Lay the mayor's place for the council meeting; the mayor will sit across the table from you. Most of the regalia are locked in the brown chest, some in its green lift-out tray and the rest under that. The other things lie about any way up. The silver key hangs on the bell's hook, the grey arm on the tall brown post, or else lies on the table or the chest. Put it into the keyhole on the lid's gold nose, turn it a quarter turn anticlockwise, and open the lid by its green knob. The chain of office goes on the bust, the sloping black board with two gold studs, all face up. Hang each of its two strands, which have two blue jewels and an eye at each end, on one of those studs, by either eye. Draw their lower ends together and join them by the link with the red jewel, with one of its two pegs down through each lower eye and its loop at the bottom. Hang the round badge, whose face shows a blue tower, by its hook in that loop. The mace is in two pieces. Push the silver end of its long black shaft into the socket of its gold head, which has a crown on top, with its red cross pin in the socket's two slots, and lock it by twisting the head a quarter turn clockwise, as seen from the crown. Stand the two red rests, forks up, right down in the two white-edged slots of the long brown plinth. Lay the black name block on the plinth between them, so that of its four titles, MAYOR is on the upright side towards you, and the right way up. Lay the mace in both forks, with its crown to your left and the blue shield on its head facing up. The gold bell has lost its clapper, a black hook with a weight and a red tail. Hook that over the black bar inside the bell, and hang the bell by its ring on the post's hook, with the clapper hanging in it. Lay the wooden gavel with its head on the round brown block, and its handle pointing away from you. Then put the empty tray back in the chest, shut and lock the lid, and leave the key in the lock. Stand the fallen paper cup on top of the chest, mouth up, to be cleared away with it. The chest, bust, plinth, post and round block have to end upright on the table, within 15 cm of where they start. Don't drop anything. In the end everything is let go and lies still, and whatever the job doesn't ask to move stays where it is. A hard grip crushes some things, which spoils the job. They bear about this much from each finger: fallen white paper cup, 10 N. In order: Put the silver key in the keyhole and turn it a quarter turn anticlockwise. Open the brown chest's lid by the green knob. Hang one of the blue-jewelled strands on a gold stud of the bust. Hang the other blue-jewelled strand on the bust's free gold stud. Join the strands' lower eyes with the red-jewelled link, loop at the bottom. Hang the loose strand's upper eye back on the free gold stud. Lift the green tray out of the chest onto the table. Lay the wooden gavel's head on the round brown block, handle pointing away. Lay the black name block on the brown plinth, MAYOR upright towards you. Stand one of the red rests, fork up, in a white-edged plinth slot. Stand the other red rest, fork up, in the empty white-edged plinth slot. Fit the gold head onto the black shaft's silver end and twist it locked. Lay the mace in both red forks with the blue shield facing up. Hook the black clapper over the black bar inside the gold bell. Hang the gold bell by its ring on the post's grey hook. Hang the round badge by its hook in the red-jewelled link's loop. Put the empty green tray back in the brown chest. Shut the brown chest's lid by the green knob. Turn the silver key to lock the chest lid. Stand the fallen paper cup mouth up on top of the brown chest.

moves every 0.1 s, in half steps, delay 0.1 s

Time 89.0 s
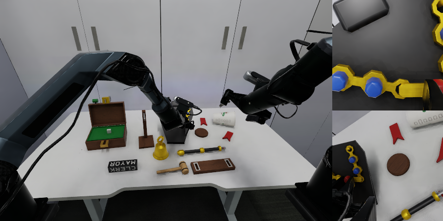C529 R561567372491567574588540474100 L518601410522553582589524461015

L494512502506492508490
L494512504506492508490
L496512504505492510490
L494512502504494506490
L492512502504496504490
